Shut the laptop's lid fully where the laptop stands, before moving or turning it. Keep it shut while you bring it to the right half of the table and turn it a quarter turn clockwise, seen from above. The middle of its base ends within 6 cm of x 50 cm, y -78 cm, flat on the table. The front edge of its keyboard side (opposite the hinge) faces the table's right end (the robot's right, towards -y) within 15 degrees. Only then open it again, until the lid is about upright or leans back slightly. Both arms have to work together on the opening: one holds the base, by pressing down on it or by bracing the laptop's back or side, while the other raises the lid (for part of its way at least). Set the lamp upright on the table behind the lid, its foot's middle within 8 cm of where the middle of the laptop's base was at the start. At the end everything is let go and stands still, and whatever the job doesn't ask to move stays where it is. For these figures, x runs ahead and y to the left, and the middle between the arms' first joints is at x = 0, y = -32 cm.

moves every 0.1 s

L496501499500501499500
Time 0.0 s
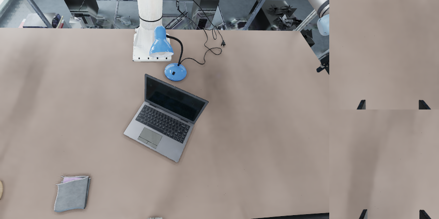C566 R281628345497600507403499474087 L686620353505600498404506526088

L486502494500503498500
L469505488501507496500
L448508482501513493500
L423511476501518491500
L398515474500523490500
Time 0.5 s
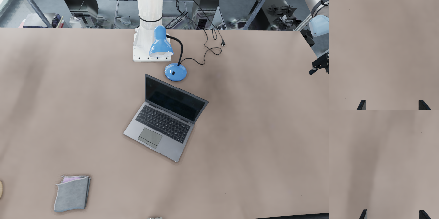C566 R281628345497600507403499474087 L678621350509600499406509533088

L372518476499527490500
L394514483498522493500
L376516490497525494500
L357516500495527496500
L383512502496522497500
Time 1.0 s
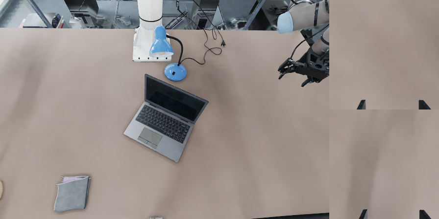C566 R281628345497600507403499474087 L640627344518598493420518557088

L360511514494525500500
L395507514495518501500
L370506527494522504500
L401503523496516504500
L374500539495520507500
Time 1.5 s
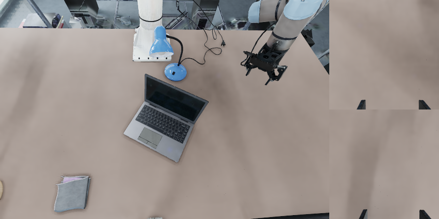C566 R281628345497600507403499474087 L607629348515598485433521571088

L403498532496515506500
L378493550495518510500
L407493541496513508500
L385486558496516513500
L372476574496517517500
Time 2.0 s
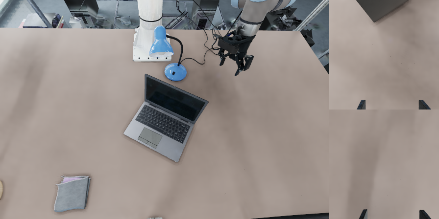C566 R281628345497600507403499474087 L571628362503598479445519581088

L395478563497513515500
L389469576498513518500
L392461583499512520500
L417467567500509517500
L419461571501508518500
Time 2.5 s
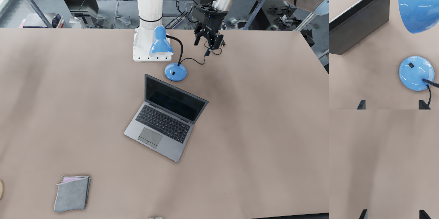C566 R281628345497600507403499474087 L539619384483596477454512588088

L427458569502507519500
L433456567503506518500
L443459560503505517500
L458467546503503513500
L473477530502502509500
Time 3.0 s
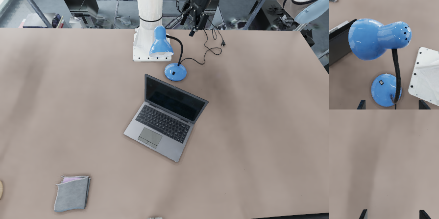C566 R281628345497600507403499474087 L521609401466592481458503591088

L485486518501501505500
L492492509501500503500
L496495504
L498497502
L499498501
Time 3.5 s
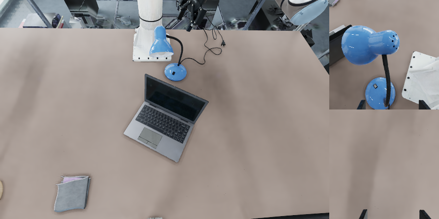C566 R281628345497600507403499474087 L518605405462591482458500591088

hold
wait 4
L495511498
L485534492
L476558485500499500500
L475564483
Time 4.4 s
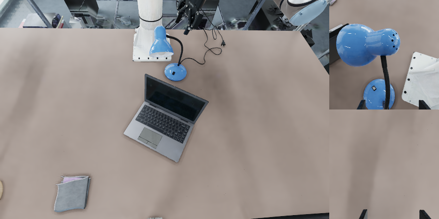C566 R281628345497600507403499474087 L515611404462591483458500591088

L480552485
L487535489
L494520493
L497510496
L499505498
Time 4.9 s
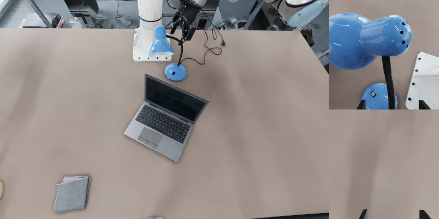C566 R281628345497600507403499474087 L511622401462591482457500590088

L500503498
hold
hold
hold
hold
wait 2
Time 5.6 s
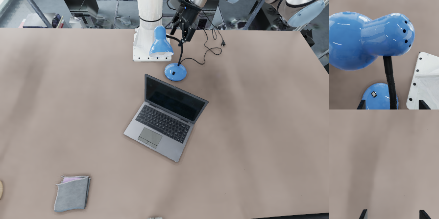C566 R281628345497600507403499474087 L511623401462591482457500590088

R500500500500500500460 L500499501500499500460
R500500500500500500460 L500499501500499500460
R500500500500500500460 L500499501500499500460
hold
R500500500500500500460 L500500501500500500460
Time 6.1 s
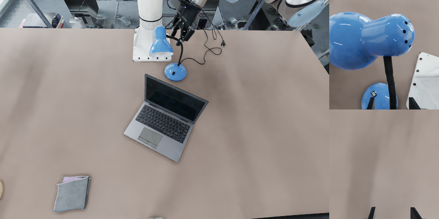C566 R281628345497600507403499474055 L511622401462591482457500590054

R500500500500500500460 L500500500500500500460
R500500500500500500460 L500500500500501500460
R500500500500500500460 L500501500500501500460
R500500500500500500460 L500501500500500500463
R500500500500500500473 L500500500500500500476
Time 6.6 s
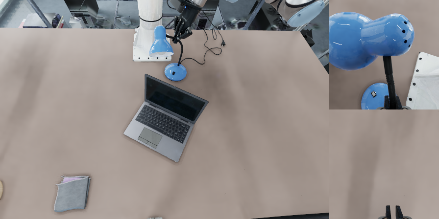C566 R281628345497600507403499474010 L511622401462591482457500590013

R500500500500500500486 L500500499500500500487
R500500500500500500492 L500500499500500500487
L500500499500500500487
hold
hold
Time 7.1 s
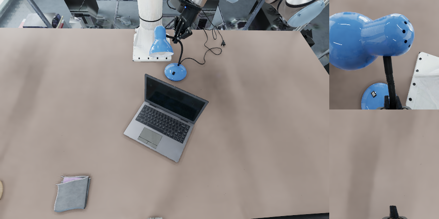C566 R281628345497600507403499474000 L511622401462591482457500590014

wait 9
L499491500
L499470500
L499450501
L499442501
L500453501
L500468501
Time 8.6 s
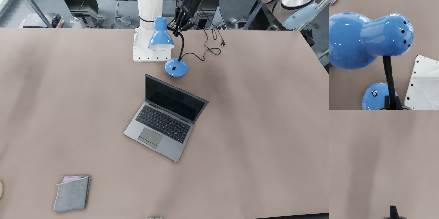C566 R281628345497600507403499474000 L511611401463591482457500590014

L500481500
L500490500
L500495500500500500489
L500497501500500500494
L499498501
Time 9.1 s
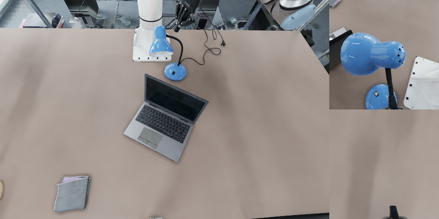C566 R281628345497600507403499474000 L511607401462591482457500590000

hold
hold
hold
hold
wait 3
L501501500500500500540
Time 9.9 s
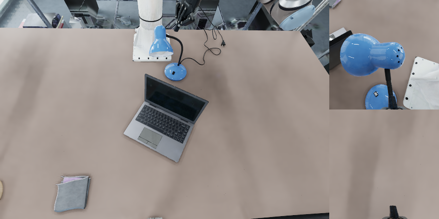C566 R281628345497600507403499474000 L510607401462591482457500590000

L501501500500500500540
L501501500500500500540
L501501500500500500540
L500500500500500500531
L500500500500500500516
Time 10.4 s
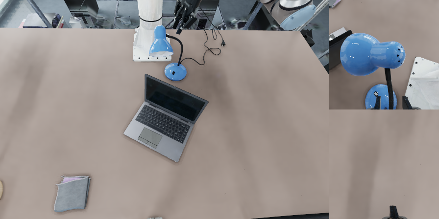C566 R281628345497600507403499474000 L511607401462591482457500590040

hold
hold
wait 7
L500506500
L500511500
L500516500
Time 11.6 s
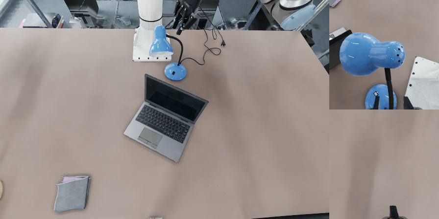C566 R281628345497600507403499474000 L511608401462591482457500590044

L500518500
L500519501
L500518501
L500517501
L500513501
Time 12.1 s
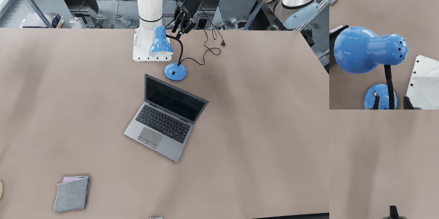C566 R281628345497600507403499474000 L510613401462591482457500590044

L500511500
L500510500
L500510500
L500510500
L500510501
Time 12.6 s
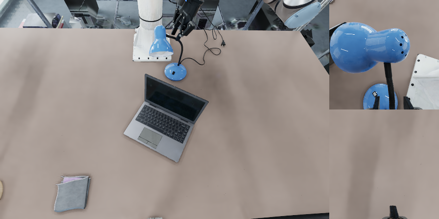C566 R281628345497600507403499474000 L510617401462591482457500590044

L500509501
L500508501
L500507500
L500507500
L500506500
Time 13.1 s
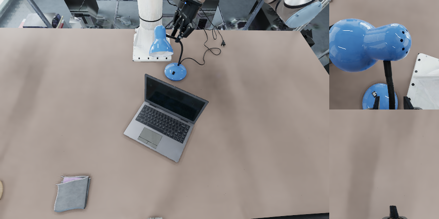C566 R281628345497600507403499474000 L510619401462591482457500590044

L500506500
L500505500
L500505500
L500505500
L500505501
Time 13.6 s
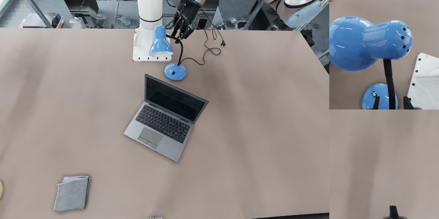C566 R281628345497600507403499474000 L510620401462591482457500590044

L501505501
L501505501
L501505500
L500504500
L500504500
